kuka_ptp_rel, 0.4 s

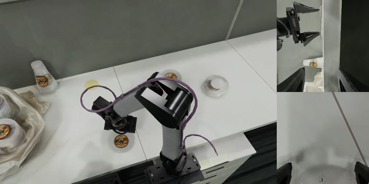R joints 38 97 43 -27 18 63, 254 -77 22, 32 -15 -94, -44 -90 0, 80. L joints -125 157 55 -78 -70 -90, 48 6 3, 97 -26 0, 0 0 -100, 41. Camera -221 4 855, 60 -20 -78, -32 -95 0

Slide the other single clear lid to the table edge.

R: PTP_REL {A1 0.10, A2 0.13, A3 0.15, A4 -0.15, A5 0.16, A6 0.02}
R: GRIP(79.9)
L: GRIP(40.0)
